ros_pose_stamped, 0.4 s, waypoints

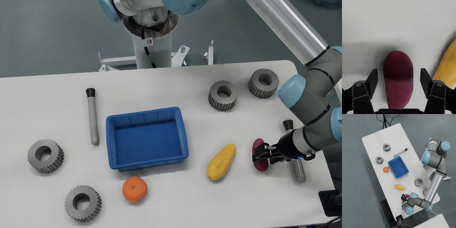R 445 599 35, 13 -33 -93, 36 -86 36, 65. Camera 850 440 966, -42 -17 -89, -39 92 1
pose: {position: {x: 0.4449, y: 0.5991, z: 0.0345}, orientation: {x: 0.964, y: 0.195, z: 0.032, w: 0.179}}
gripper: {position: 0.0646}

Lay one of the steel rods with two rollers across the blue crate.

pose: {position: {x: 0.4407, y: 0.6084, z: 0.0604}, orientation: {x: 0.964, y: 0.194, z: 0.033, w: 0.177}}
gripper: {position: 0.0626}
